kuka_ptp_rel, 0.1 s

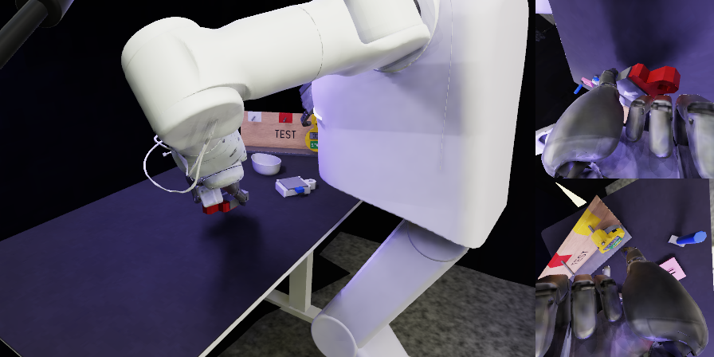R joints 133 -54 -72 114 -124 21 -16, 422 -340 141, 22 -62 -76, -86 -49 16, 43, tips -48 -71 200, -44 -121 199, -21 -78 100, -1 -80 94, 19 -82 88. L joints 65 -71 -12 114 -98 -7 -17, 348 164 72, -4 -42 -91, 100 -9 -1, 73, tips -41 63 203, -42 151 202, -12 79 104, 7 80 96, 27 83 87. Camera -261 777 498, 57 -72 -40, -78 -62 0

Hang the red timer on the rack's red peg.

R: PTP_REL {A1 -0.26, A2 -0.09, A3 1.89, A4 -0.97, A5 3.30, A6 -0.25, A7 1.86}
R: GRIP(45.5)
L: PTP_REL {A1 -0.55, A2 1.00, A3 0.50, A4 0.38, A5 1.65, A6 -1.88, A7 -1.29}
L: GRIP(57.1)
